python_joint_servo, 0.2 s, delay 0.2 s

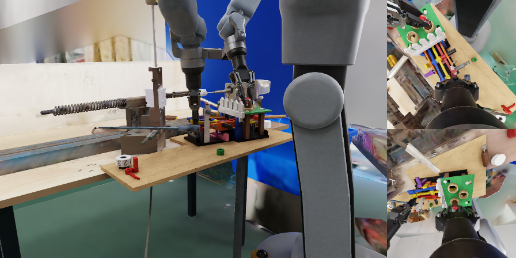R joints -128 -56 62 117 -146 -7 36, 226 -79 144, -37 34 -86, -67 -74 -1, 26. L joints -19 -51 78 -109 12 9 63, 350 76 79, -1 -10 -99, -43 90 -9, 0. Camera -71 926 307, 44 -86 -25, -89 -45 0
right.servo_j([-2.240, -0.970, 1.084, 2.033, -2.553, -0.124, 0.634])
right.gripper.move(0.026)
left.servo_j([-0.323, -0.883, 1.368, -1.895, 0.216, 0.151, 1.100])
left.gripper.move(0.000)

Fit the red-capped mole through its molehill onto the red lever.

right.servo_j([-2.244, -1.131, 1.103, 1.942, -2.639, -0.306, 0.714])
right.gripper.move(0.000)
